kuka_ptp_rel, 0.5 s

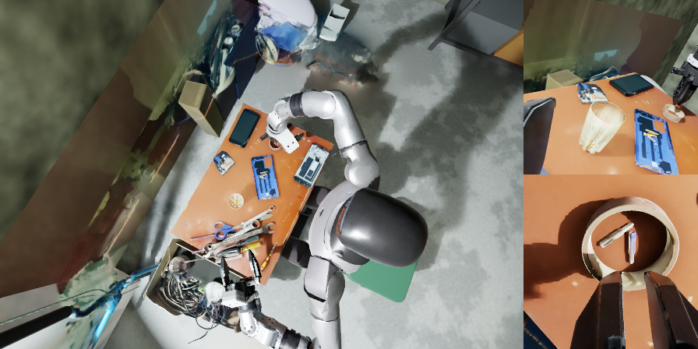R joints -99 -60 128 18 -7 -35 32, 271 -215 42, 0 -1 -100, 41 91 -1, 11. L joints 40 61 26 -20 -79 -1 -54, 201 193 191, 65 -76 -1, -71 -62 34, 77. Camera 173 94 933, 9 -19 -98, -90 -44 0

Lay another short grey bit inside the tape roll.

R: PTP_REL {A1 0.18, A2 0.25, A3 0.00, A4 0.23, A5 0.04, A6 0.03, A7 -0.09}
R: GRIP(10.2)
L: GRIP(78.2)
